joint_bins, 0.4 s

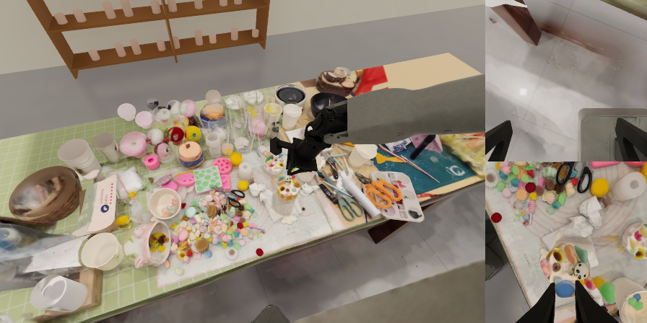R joints -55 -91 87 119 -55 -43 17, 396 -391 255, 20 22 -95, 72 -69 -1, 17. L joints -27 50 -21 -108 65 30 -32, 327 330 21, 43 0 -90, 0 -100 0, 89. Torso joints -66. Base. Head -40 54. Camera 182 5 861, 44 -40 -80, -65 -76 2

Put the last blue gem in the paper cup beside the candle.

128 121 127 108 143 138 153 8 128 128 128 128 128 128 128 252 128 128 128 128 128 128
